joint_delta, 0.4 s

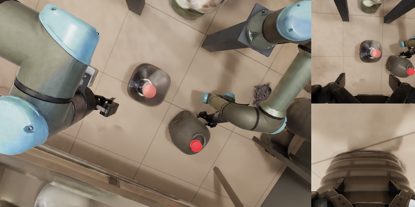R joints -75 25 65 -209 -111 32, -556 -496 125, -52 22 -82, -37 -93 -1, 88. L joints 267 -95 101 -96 -84 -3, -461 170 988, 0 -12 -99, 0 -99 12, 87. Camera -314 85 1531, -18 -14 -97, 43 -90 5

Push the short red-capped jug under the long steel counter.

R492492496500500494500 L500500500500500500501
